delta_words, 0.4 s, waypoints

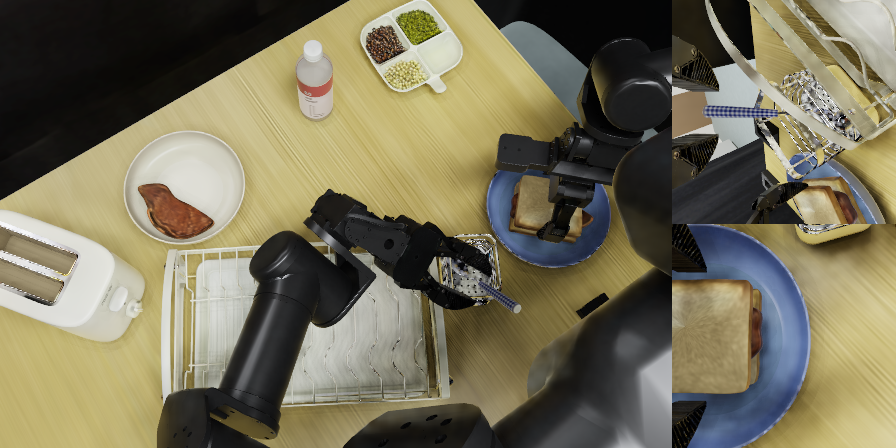R 360 1021 353, 0 100 0, 19 0 98, 105. L 196 883 188, 78 58 -22, 48 -34 81, 39. Camera 1056, 0 95 30, 100 0 0

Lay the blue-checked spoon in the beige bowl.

R up 58 away 9 tipaway 0 L right 38 down 25 near 11 cw 3 open 1
